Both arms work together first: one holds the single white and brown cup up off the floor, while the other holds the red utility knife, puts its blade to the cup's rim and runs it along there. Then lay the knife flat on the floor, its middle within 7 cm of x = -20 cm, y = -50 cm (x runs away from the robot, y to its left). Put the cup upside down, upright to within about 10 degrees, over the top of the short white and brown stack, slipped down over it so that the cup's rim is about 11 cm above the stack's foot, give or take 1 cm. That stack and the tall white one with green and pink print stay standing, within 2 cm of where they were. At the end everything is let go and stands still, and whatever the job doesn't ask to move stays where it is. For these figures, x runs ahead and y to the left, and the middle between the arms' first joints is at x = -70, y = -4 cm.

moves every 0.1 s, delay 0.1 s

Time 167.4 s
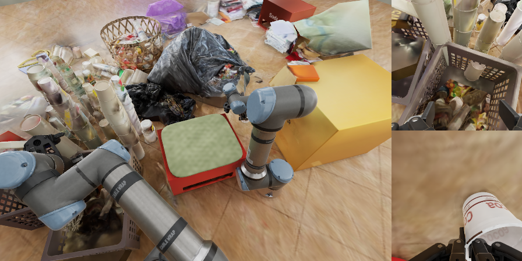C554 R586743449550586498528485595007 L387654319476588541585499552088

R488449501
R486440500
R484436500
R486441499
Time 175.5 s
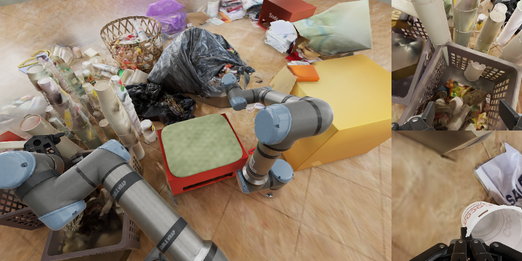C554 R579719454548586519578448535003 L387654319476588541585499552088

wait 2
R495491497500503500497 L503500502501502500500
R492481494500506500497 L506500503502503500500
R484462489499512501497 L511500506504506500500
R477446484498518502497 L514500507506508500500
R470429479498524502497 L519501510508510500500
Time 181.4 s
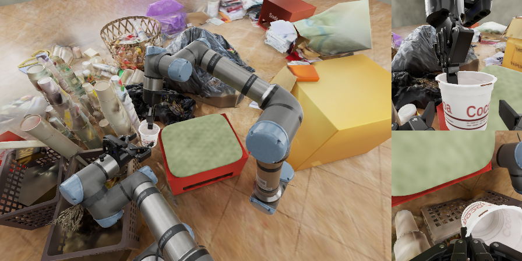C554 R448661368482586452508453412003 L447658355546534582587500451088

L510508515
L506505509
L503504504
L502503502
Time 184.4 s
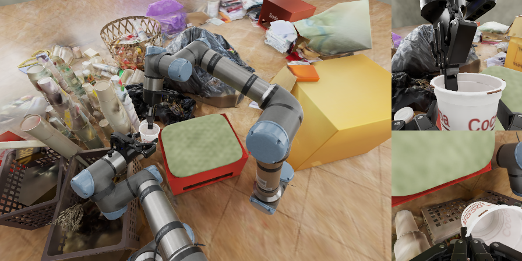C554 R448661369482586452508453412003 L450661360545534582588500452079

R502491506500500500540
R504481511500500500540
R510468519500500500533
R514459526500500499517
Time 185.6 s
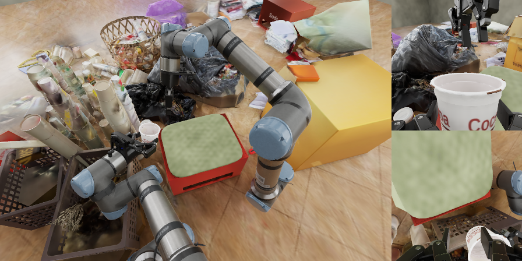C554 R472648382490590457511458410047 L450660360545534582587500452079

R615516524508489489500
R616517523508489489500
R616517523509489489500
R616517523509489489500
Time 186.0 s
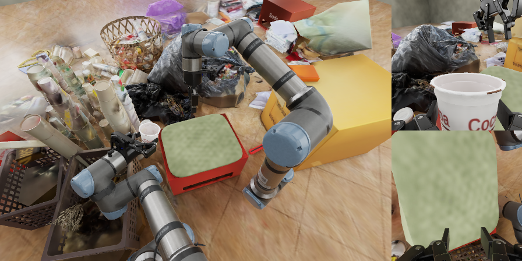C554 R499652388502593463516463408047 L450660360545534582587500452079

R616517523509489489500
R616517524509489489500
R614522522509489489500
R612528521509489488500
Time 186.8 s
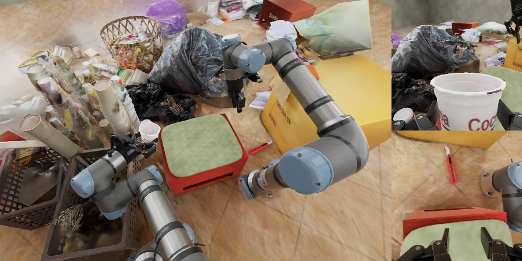C554 R552665398524595480528474407047 L451660360546534582587500452079

R556597494509489488500
R547604491509489488500
R541605489508491490500
R537603489507492491500
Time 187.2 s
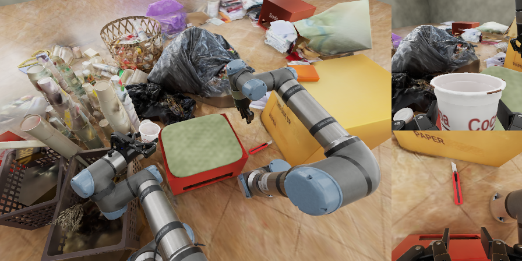C554 R566687398534593491534478409047 L451660360546534582587500452079

R535599490505494494500
R535596491503496496500
R533590492502498497500
R532585493
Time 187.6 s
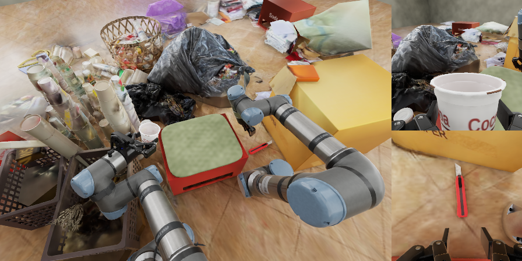C554 R573708396539592497538481410047 L451660360546534582587500452079

R529574494
R525564495
R520549496
R515537496
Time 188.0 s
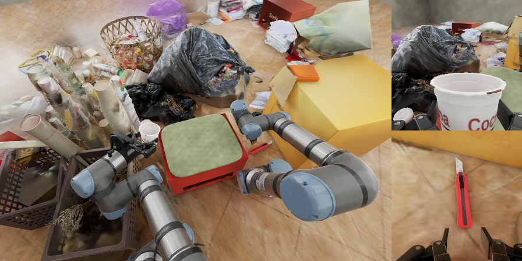C554 R581729395541591498538481410047 L451660360546534582587500452079

R510524497
R507515498
R504508499
R503504499
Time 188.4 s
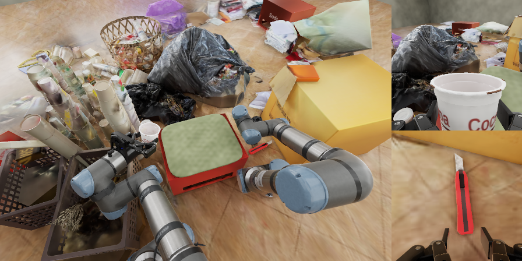C554 R583736394541591498538481410047 L451660360546534582587500452079

R502502499
R502502499
R502501499
R502501499
R502501499
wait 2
R505508498
R508515498500501499500
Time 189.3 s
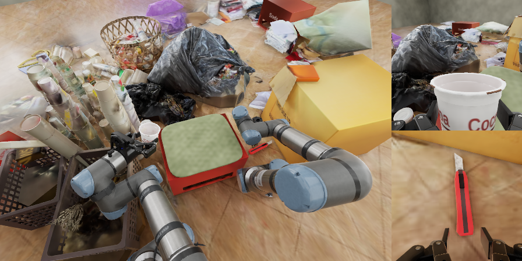C554 R584737394541591498538481410047 L451660360546534582587500452079

R513524497500502499500
R516531497500503498500
R517533496500503498500
R517533496500503498500
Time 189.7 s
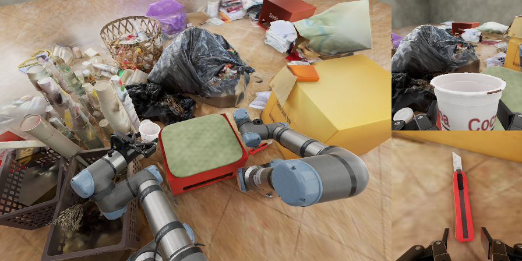C554 R586741393542591498537481409047 L451660360546534582587500452079

R515530497
R514526498
R511522498
R509518499
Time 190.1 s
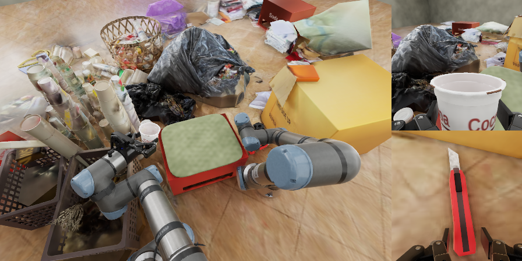C554 R591749393543590497535480408047 L451660360546534582587500452079

R506512499
R504508499
R502504500
R501502500
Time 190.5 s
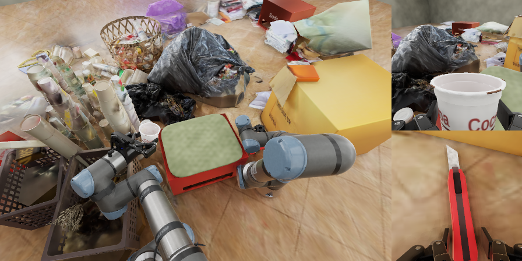C554 R592753392543590497535480408047 L451660360546534582587500452079

hold
hold
hold
R500500500500500500460
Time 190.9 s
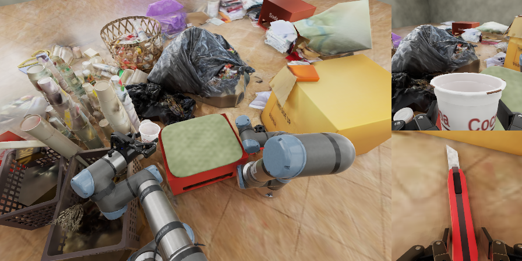C554 R593753392543590497535480408047 L451660360546534582587500452079

R500500500500500500460
R500500500500500500460
hold
R499500500500500500465
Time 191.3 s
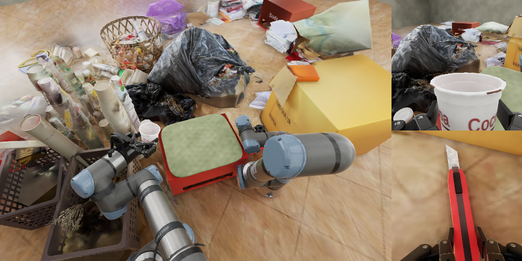C554 R593753392543590497535480408034 L451660360546534582587500452079

R499500500500500500467
R499500500500500500467
R499500500500500500467
R496494500
R494488501
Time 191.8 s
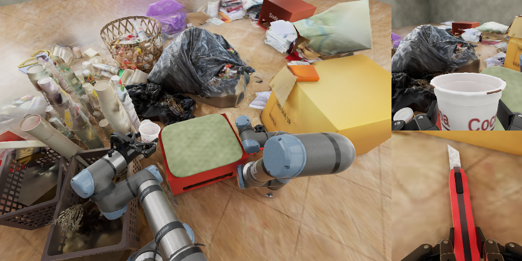C554 R593753392543590497535480408033 L451660360546534582587500452079

R490479501
R488472502
R484462502
R481455503
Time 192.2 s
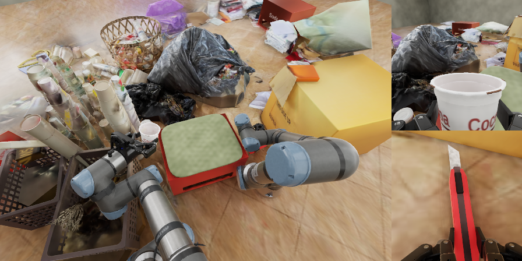C554 R591749392543590496535480408033 L451660360546534582587500452079

R481454503
R482455503
R485464502
R489471501
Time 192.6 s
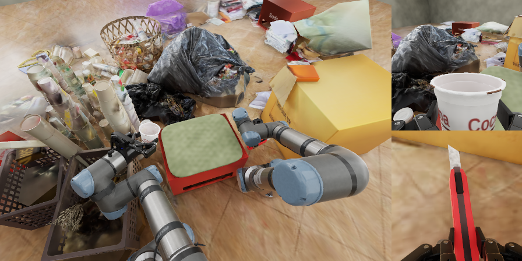C554 R586739393543590496535480408033 L451660360546534582587500452079

R492481501
R495488501
R497494501
R499497500
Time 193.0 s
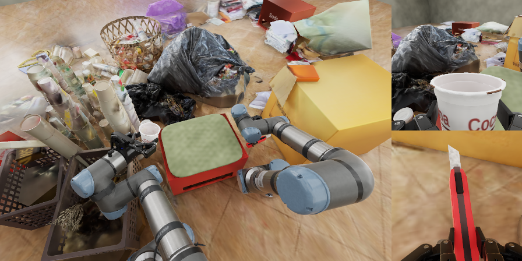C554 R584733393543590496535480408033 L451660360546534582587500452079

R500498500
hold
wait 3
R497489501
R495479502
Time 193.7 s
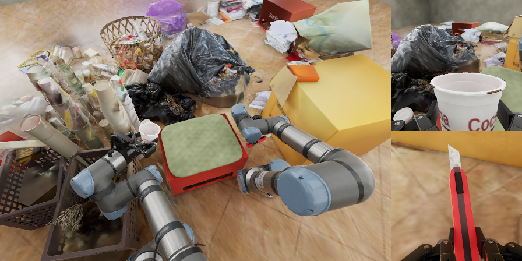C554 R584733393543590497535480408033 L451660360546534582587500452079

R489458503
R485441504
R480422505
R477409506
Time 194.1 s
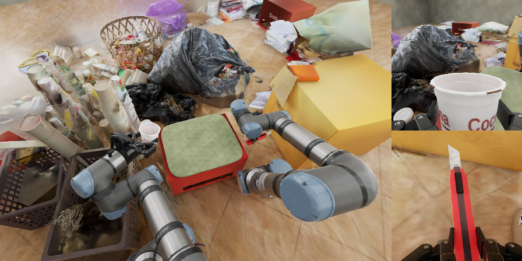C554 R582724394543590497535480408033 L451660360546534582587500452079

R474400505500498500490
R471395505501496500490
R467401503501487501490
R464407501502479502490
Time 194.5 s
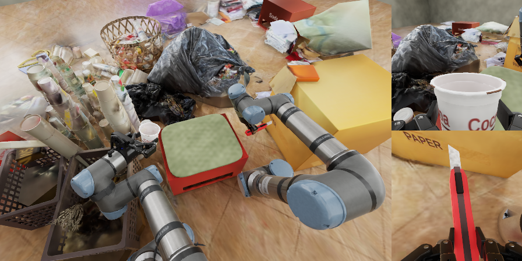C554 R577705396543590497535480409033 L451660360546534582587500452079

R460418498503468502490
R456427496503459503490
R454435495504452503490
R453441494504448503490
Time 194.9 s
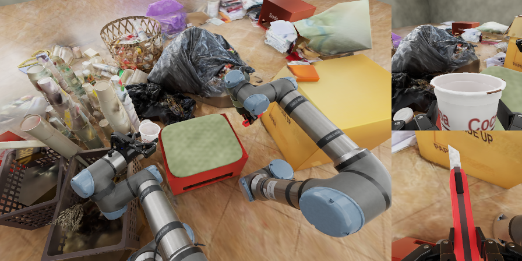C554 R566681396541591509557483419033 L451660360546534582587500452079

R452445493505445503490
R450448493505444503490
R449452491505444503490
R447455490505444503490
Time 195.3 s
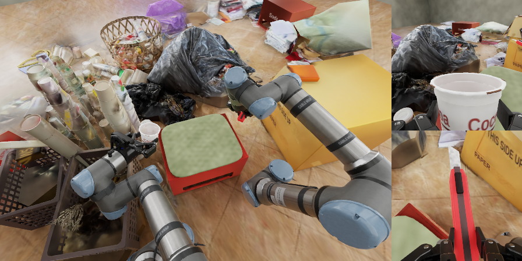C554 R555668394529591528586487451033 L451660360546534582587500452079

R445460488505443503490
R444464487505443503490
R442469484505443504490
R441473483505443504490
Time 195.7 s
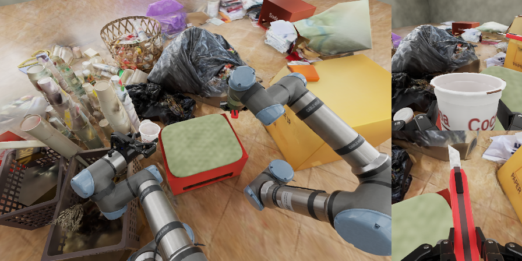C554 R544659392513591540599490490033 L451660360546534582587500452079

R439477481505443504490
R437481479506443504490
R435487477506443504490
R434491475506443504490
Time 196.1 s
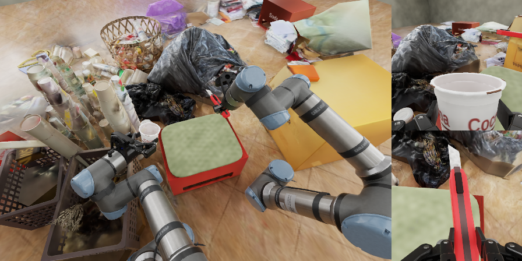C554 R530652388489589544593493536033 L451660360546534582587500452079

R434494474505443503490
R433496473505444503490
R436498474505446503490
R439499475505449503490
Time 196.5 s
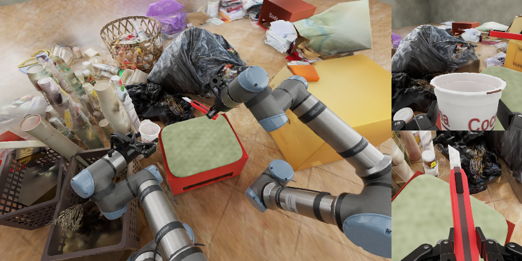C554 R514650382467587537566493575033 L451660360546534582587500452079

R446500477504455503490
R452502479503460503490
R460507481503468503490
R467514483502474502490
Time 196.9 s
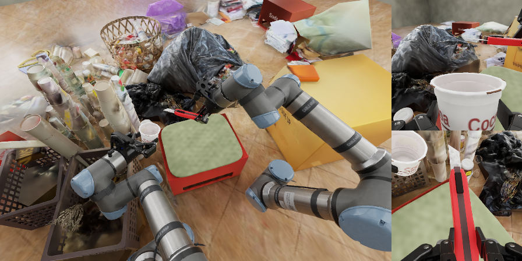C554 R500650376453585523531492595033 L451660360546534582587500452079

R476517486502483502490
R483519489501489501490
R490515492500494500490
R494510495500497500490
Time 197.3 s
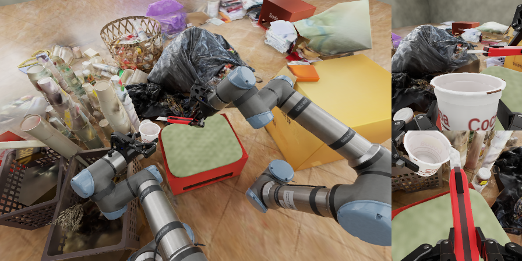C554 R492653372447584514511490599033 L451660360546534582587500452079

R497507497
R498504498
R499503499
R499502500
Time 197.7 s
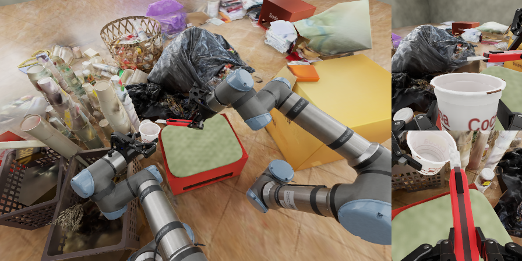C554 R492655371447584514509490599033 L451660360546534582587500452079

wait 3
R498505499
R498510497
R497512496
R497513496
R498511495
